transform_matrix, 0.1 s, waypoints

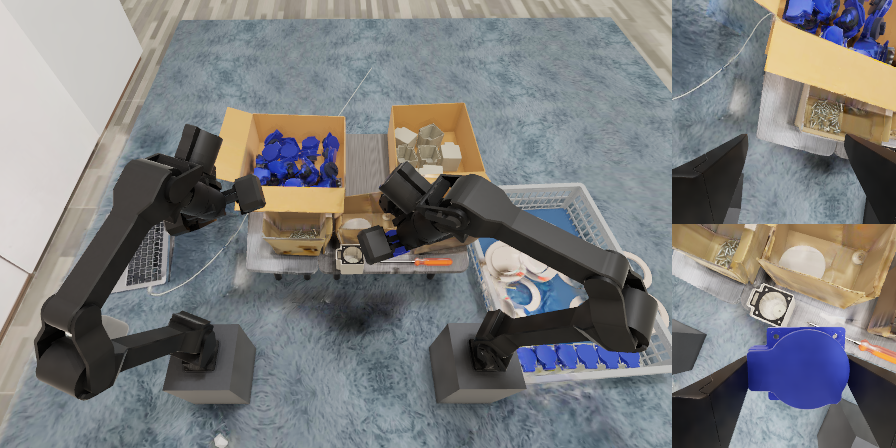R 170 -96 193, 29 28 -92, 40 -90 -15, 59. L 226 230 224, 44 -13 -89, 20 -95 23, 69. Camera -197 15 822, 55 0 -84, 0 -100 0
right matrix: 0.869 0.403 0.288 0.170 0.327 -0.903 0.278 -0.096 0.372 -0.148 -0.917 0.193; gripper: 0.059
left matrix: 0.876 0.204 0.437 0.226 0.284 -0.951 -0.125 0.230 0.390 0.234 -0.891 0.224; gripper: 0.069

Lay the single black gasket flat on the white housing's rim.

right matrix: 0.900 0.338 0.275 0.171 0.282 -0.933 0.224 -0.088 0.332 -0.124 -0.935 0.190; gripper: 0.049
left matrix: 0.874 0.142 0.465 0.226 0.223 -0.967 -0.124 0.245 0.432 0.212 -0.877 0.227; gripper: 0.068
